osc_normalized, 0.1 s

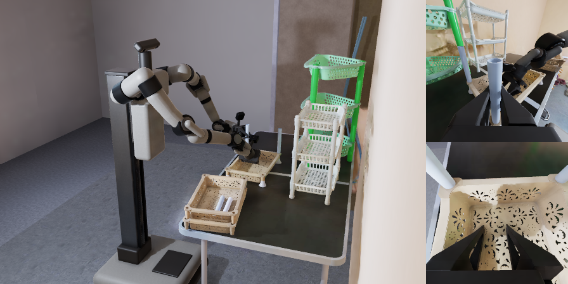R 445 264 18, 10 71 -69, 99 -13 2, 41. L 395 330 130, 74 -68 1, -68 -74 -1, 14. Camera 918 -1653 842, -32 88 -34, 94 34 0

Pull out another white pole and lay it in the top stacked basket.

[-0.002, -0.004, 0.000, 0.000, 0.000, 0.000, 0.07, -0.003, 0.003, 0.024, -0.003, 0.004, 0.015, 1.00]
